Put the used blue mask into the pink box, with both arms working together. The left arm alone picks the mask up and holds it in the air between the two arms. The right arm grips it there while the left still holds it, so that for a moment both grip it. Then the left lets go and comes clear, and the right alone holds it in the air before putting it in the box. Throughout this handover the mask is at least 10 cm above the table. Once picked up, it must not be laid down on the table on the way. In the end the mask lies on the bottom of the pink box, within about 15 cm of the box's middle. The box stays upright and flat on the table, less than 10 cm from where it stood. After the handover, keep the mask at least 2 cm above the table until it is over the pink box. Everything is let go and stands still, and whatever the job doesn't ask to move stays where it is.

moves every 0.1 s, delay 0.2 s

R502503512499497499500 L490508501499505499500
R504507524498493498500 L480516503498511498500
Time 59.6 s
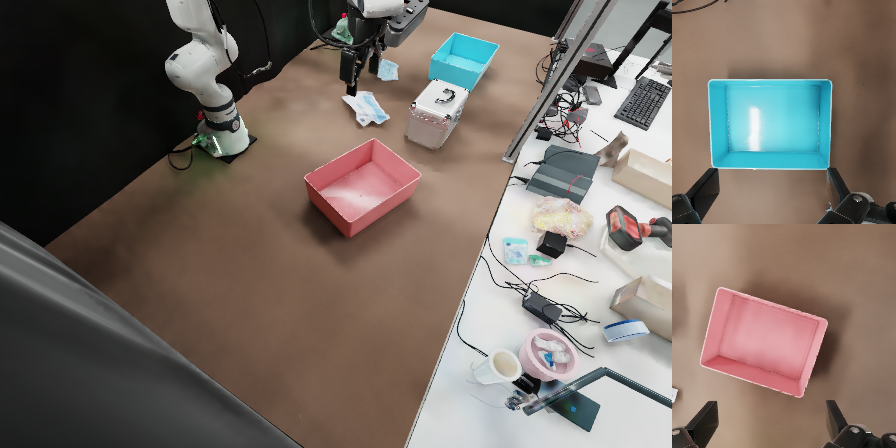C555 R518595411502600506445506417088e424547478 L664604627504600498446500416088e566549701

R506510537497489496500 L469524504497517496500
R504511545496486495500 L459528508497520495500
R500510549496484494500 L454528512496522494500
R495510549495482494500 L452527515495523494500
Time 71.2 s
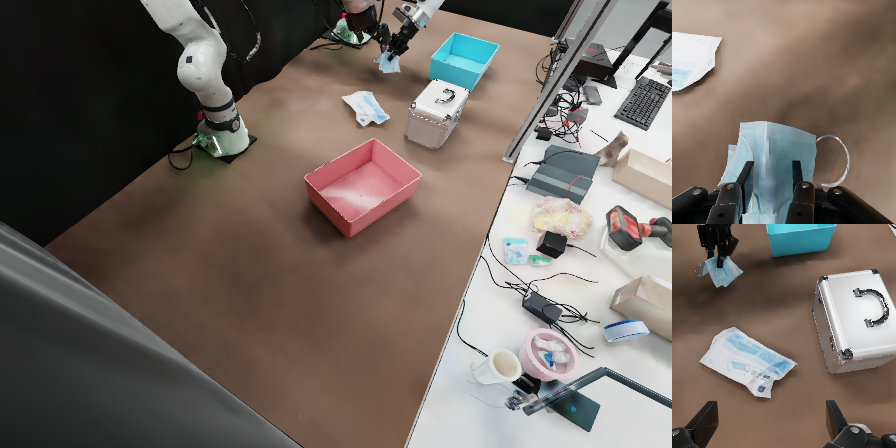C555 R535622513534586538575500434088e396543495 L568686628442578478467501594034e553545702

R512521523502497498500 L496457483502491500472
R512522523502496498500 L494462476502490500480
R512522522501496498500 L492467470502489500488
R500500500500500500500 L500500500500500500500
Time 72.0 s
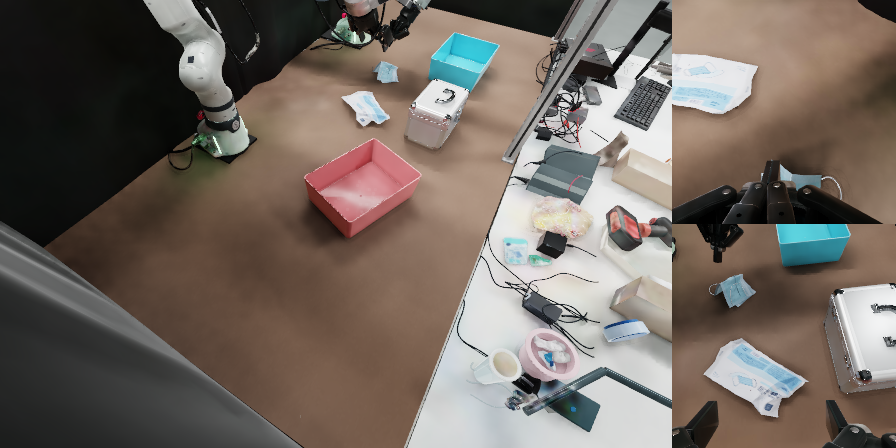C555 R538625522534584541577500436088e399542495 L565671622445579472455500589000e543542712

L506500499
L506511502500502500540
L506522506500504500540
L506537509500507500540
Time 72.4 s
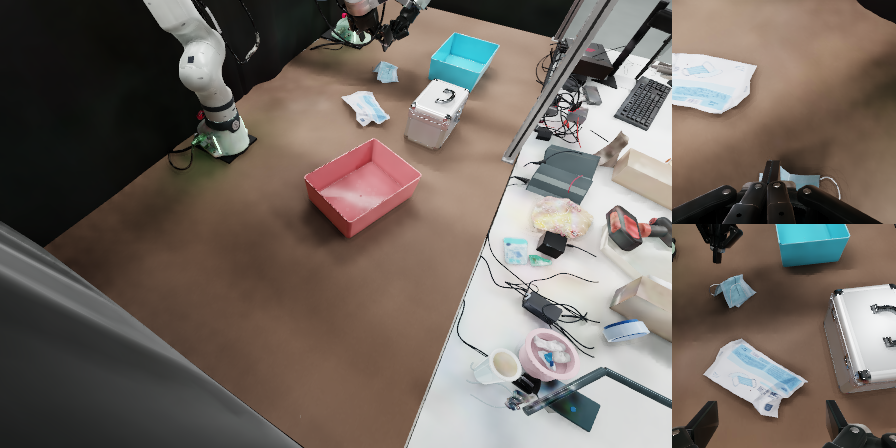C555 R538625522534584541577500436088e399542495 L565672622445579473456500590006e544543710

L506547512500509500540
L506542509501508501540
L507542506500507501540
L508537503500505501536
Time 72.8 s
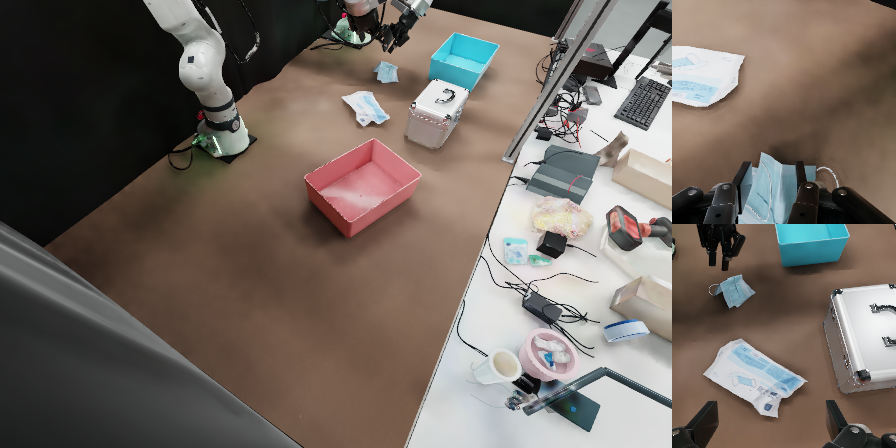C555 R537625521534584542577501436088e399542495 L565683626443579477463500593058e549544705

L510533499499504501524
L509523496499502501510
L509519494
L509517493
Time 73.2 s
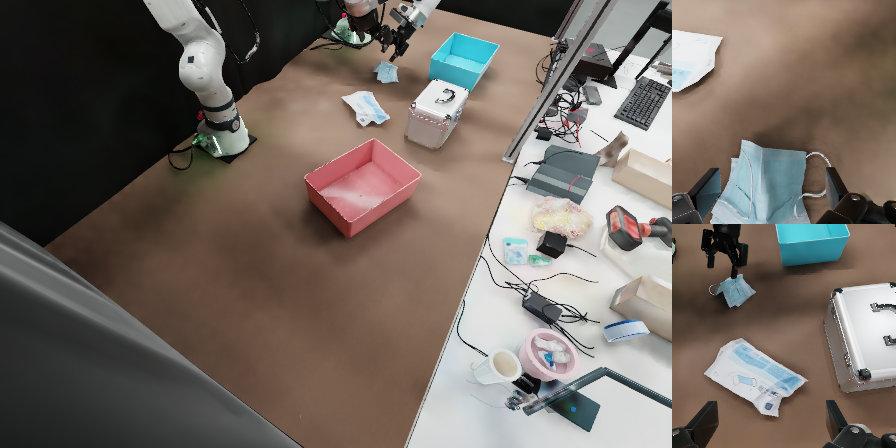C555 R537626521534584542577501436088e399542495 L565692629443579480466499594088e554546699

L509516493
L509515494
L508513494
L508512494
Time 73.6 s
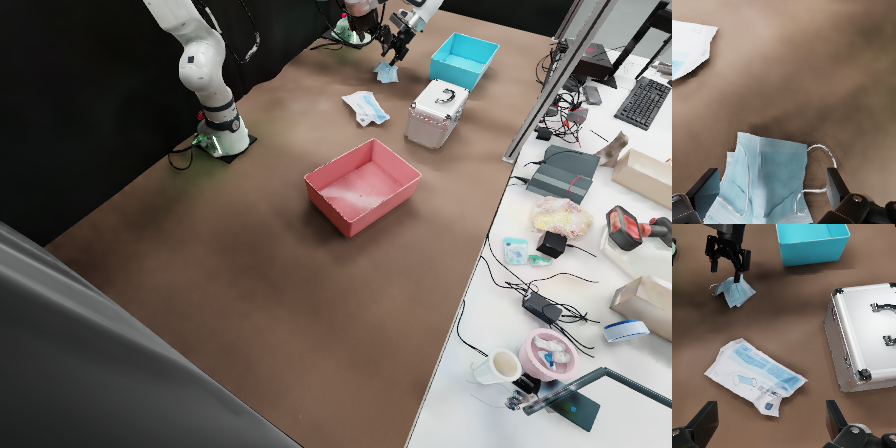C555 R537625521534584542577501436088e399542495 L566696629443579480467499594088e557547695

L508512493
L508512493
L507511493
L507508494
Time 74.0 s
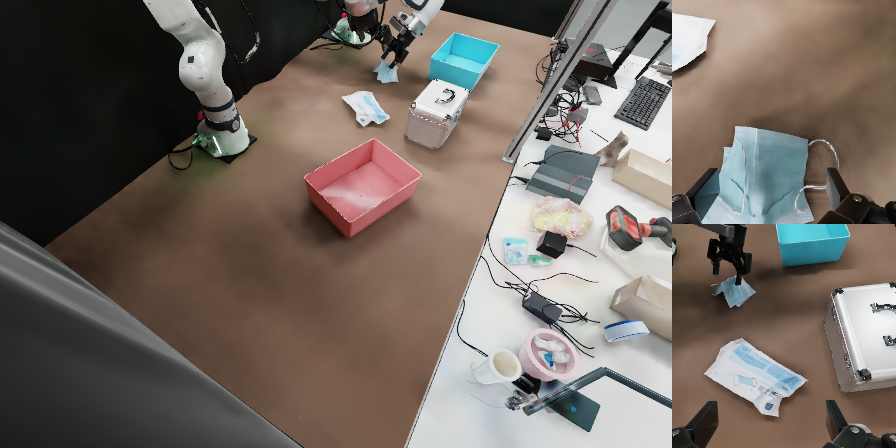C555 R537625521534584542577501436088e399542495 L566699629443579480466499594088e559549693

L506506494
L506504493
L506502493
L506502493
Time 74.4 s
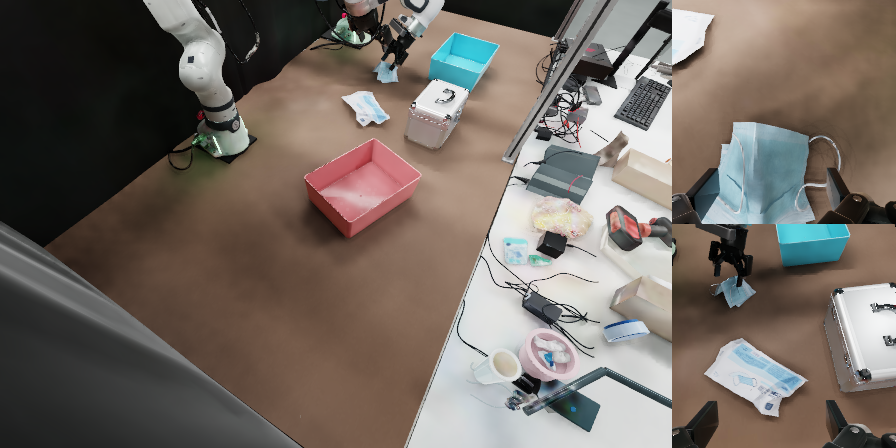C555 R537625521534584542577501436088e399542495 L566701629442579480467499594088e560549692

L506502493
L505503495
L503502496
L500502498
